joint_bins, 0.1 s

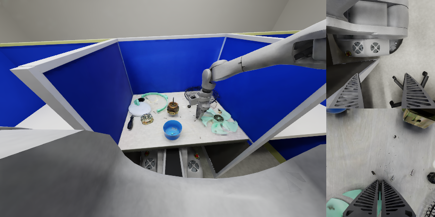R joints 20 -36 -130 -91 34 -31 52, 275 -195 14, 0 0 -100, 98 19 0, 7. L joints 166 21 -10 -155 73 15 -65, -179 279 -78, 16 0 -99, -99 0 -16, 119. Base. Head 4 42. Camera -241 28 556, 75 7 -66, 6 -100 -3

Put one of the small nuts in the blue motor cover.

130 128 128 127 128 127 130 8 128 128 128 128 128 128 128 252 128 128 128 128 128
